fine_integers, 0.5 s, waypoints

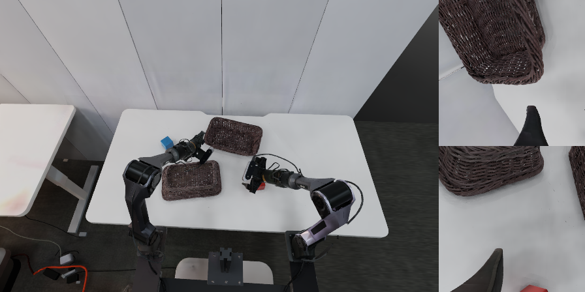R 293 -100 115, 44 50 -75, 89 -34 30, 98. L 437 142 132, 62 -17 -77, -58 56 -59, 51. Camera -182 9 1105, 53 3 -85, 2 -100 -1
29264,-10012,11495,-22226,-17211,-10527,9809,43683,14199,13154,-11210,22905,-6080,5086

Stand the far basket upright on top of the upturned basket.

28947,-14032,11933,-27142,-11990,-9376,9893,43482,4482,13151,-14630,22744,-4719,5040
